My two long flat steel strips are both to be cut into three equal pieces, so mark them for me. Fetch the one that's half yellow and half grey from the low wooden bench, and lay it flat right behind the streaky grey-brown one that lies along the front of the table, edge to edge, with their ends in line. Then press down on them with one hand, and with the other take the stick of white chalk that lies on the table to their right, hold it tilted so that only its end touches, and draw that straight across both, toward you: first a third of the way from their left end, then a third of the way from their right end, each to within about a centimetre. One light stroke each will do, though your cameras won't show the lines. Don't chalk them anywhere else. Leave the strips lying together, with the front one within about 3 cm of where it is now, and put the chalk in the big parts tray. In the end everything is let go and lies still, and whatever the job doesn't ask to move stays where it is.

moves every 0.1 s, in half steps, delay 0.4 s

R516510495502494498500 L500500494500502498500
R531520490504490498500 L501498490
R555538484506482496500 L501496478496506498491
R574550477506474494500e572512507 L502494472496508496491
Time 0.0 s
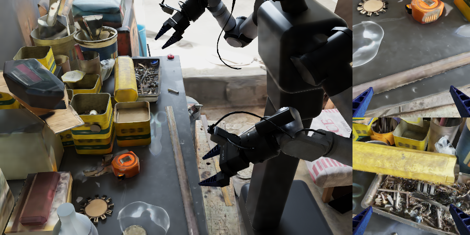C537 R480642571424560473468501595104e576643607 L519675414421560513515499599103e636646406

R592562472508470495500e590512504 L502494462496508494487
R602570471512466495500 L505494460497510492492
R606576467512466493494 L503492456497510492488
R602576469511466493494 L503492456496510494491
R598584466511464493489 L503492458496510494487
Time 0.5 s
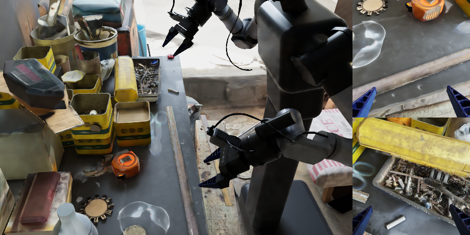C537 R495652565432564463450496586104e588646606 L520674409424562517521500598092e635642401

R592590468511466491492 L503492458496510494491
R586600466511466491488 L503490458496510494488
R578606467511466493492 L503492458497510492492
R570612469509466491489 L503492458497510492488
R562618470511464489493 L503490458496510494491
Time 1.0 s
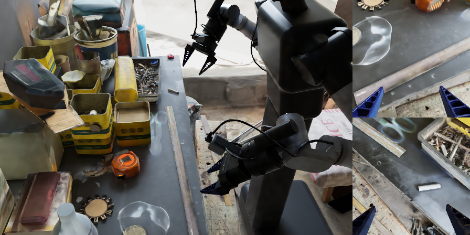C537 R521673557451572452424491564092e610648602 L521672400430568523531501595072e631635393

R550622471511464491489 L503492460498510494487
R542624471509464491492e481494519 L501492460498510494491
R534628472511466491488e458496527 L503490458496510494487
R532630478513464491492 L503490460496510494492
R530628474511464491489 L503490460497510492488
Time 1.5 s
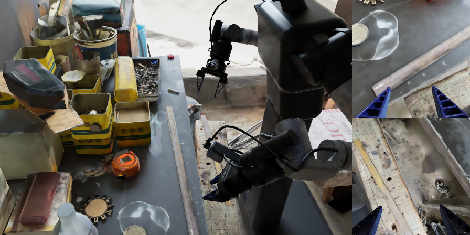C537 R536699550470580448408490538076e618649598 L522671391437573527540501592055e626630388

R525630482512462493492e374476550 L502492462499510492491
R525632484515462491488e350480532 L502492462498512494487
R523634487515462491492 L503494460498510494492
R515618487510474495495 L502494466498508494490
R508604499508488499500 L502494472498508494494
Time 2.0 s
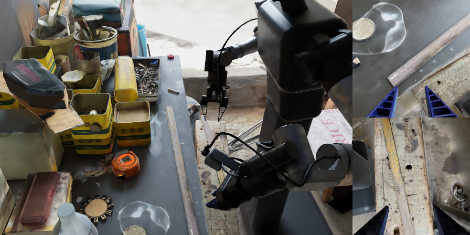C537 R544732543492586449400494506059e604648604 L522669381444577531549501587035e619624383

R509578493 L501496478498506494493
R504562498 L501496482498504496500
R502540500e438494466 L503498490e484506499
R500526504 L500498494500502498500e488510501
R500512504 L498498498
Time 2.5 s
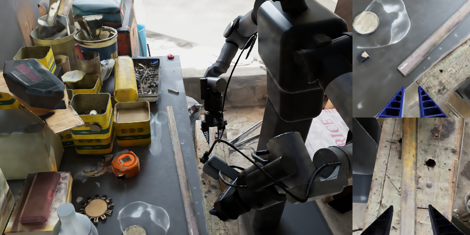C537 R548761538506589455401499485049e572646602 L523667373451581534557500582019e612619380

R502504500
hold
hold
hold
hold
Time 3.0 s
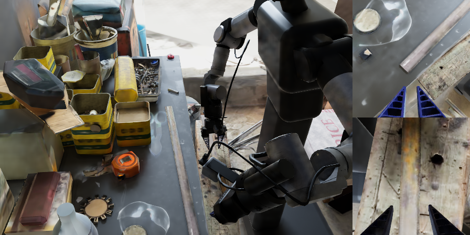C537 R548768538506590456401499484049e562646596 L523667371453582534559499581016e609618380

hold
hold
R500506498
R500510498502502500500
R500512498
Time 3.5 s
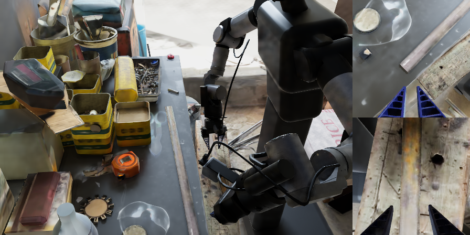C537 R549768538506590456401499484049e561646595 L523667371454582534559499581016e609618380

R500508498502502500500
R500508498504502500500e481496487
R502510496504502502500e479496485
R500508496
R506508500502502500500
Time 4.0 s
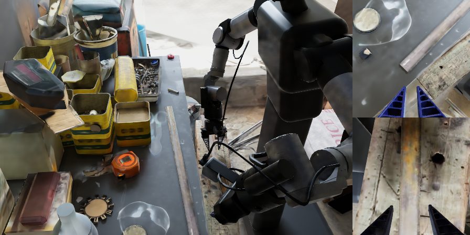C537 R548770538506590457401499485049e560646594 L523667371454582534559499581016e609618380

R502506498504504500500
R502506498
R502504494
hold
R502502500
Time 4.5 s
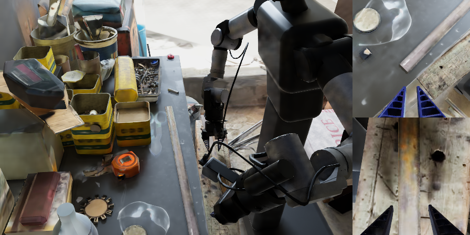C537 R548772538503591460401498488049e558646592 L523667371454582534559499581016e609618380

R502504500
R502504498
R500504498
R500504498
hold
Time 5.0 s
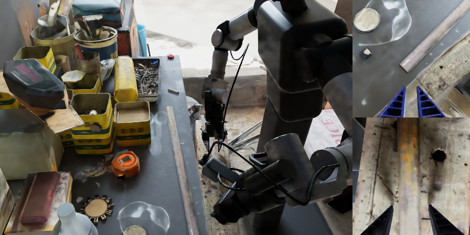C537 R549773538503592460401498488049e559647591 L523667371454582534559499581016e609618380

R500504498
R500504498
R500500500
hold
R500498500
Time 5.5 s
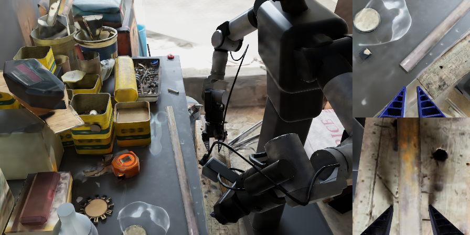C537 R549774538503592460401499489049e559648590 L523667371454582534559499581016e609618380

hold
R500500502500500500477
R500500502500502500477
R500500502500502500461
R500500502500500500470
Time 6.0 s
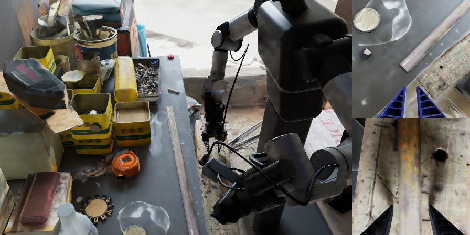C537 R549774537503592460401499488049e558648590 L523667371454582534559499581016e609618380

R500500502500500500470
R500500502500500500470
hold
hold
hold
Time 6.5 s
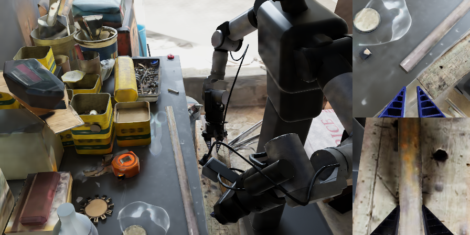C537 R549774537503592460401499488031e559648591 L523667371454582534559499581016e609618380

R500492502
R500486500
R500470498
R501458492
R498472494
R499490492
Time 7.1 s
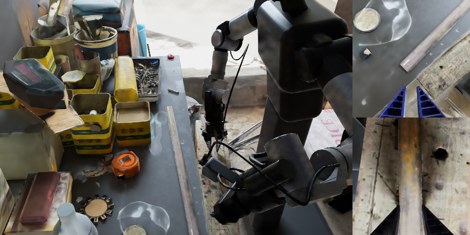C537 R549773538503592461401499488031e559647591 L523667371454582534559499581016e609618380

R500498494
R500498496
R500498496
R498498496
R498498496
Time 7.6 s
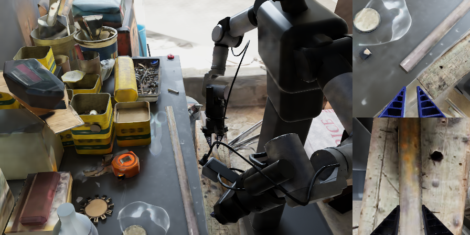C537 R549768538503592461401499488031e559644596 L523667371454582534559499581016e609618380

R498498496
R498498496
R498498496
R498498496
R498498496
R498498496
R498498496
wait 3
R500486500
R500474500
R498448494
R499430486
R492402467
R487384451
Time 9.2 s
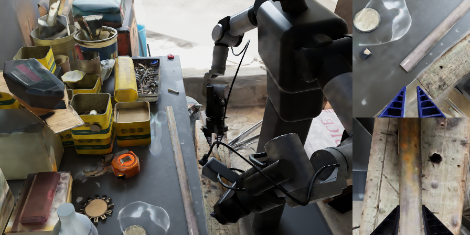C537 R549766538503592460401499488031e559643597 L523667371454582534559499581016e609618380

R480374439
R482374439
R484376441498498504490e486468507
R484378441496498506490e484474503
R484378439495498508490
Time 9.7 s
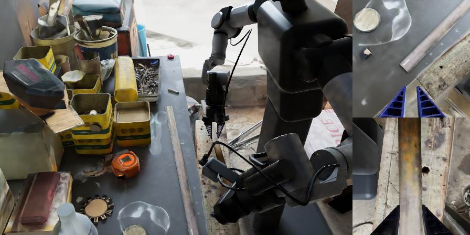C537 R547744532504592461401499489031e558633604 L523667371454582534559499581016e609618380

R482378443497498508490
R480378437496496506490
R478380434495496508490
R467392422497498508490
R460404411497498508490e439494424
